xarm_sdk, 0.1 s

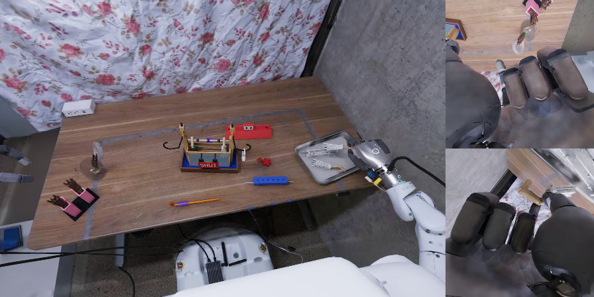R 444 -552 144, 68 -13 -72, -71 12 -69, 7, tips -40 -147 232, -41 -164 235, -20 -140 138, -1 -141 133, 16 -150 128. L 360 444 424, -8 -37 -93, 81 52 -27, 59, tips -91 129 214, -93 203 219, -43 153 124, -25 150 119, -9 162 112. Camera 41 38 878, 56 -10 -83, -18 -98 0
right.set_servo_cartesian([443.5, -551.8, 144.5, -136.1, -0.6, -100.1])
right.set_gripper_position(60)
right.move_thumb(-40.1, -147.1, 231.6)
right.move_index(-40.8, -164.3, 235.4)
right.move_middle(-19.6, -139.8, 138.1)
right.move_ring(-0.9, -141.4, 132.7)
right.move_little(15.9, -149.6, 128.3)
left.set_servo_cartesian([360.5, 443.9, 424.1, -163.5, 14.8, 126.9])
left.set_gripper_position(538)
left.move_thumb(-91.2, 128.5, 213.9)
left.move_index(-93.2, 203.1, 218.6)
left.move_middle(-43.0, 152.8, 124.5)
left.move_ring(-25.1, 150.2, 118.7)
left.move_little(-8.7, 161.9, 111.6)

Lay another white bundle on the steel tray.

right.set_servo_cartesian([452.9, -576.1, 137.4, -136.3, 2.8, -103.0])
right.set_gripper_position(0)
right.move_thumb(-40.2, -146.9, 231.7)
right.move_middle(-19.6, -139.9, 138.0)
right.move_ring(-0.8, -141.4, 132.8)
left.set_servo_cartesian([360.5, 443.9, 424.2, -163.5, 14.7, 126.9])
left.set_gripper_position(532)
left.move_thumb(-91.2, 128.4, 213.9)
left.move_index(-93.6, 203.8, 218.6)
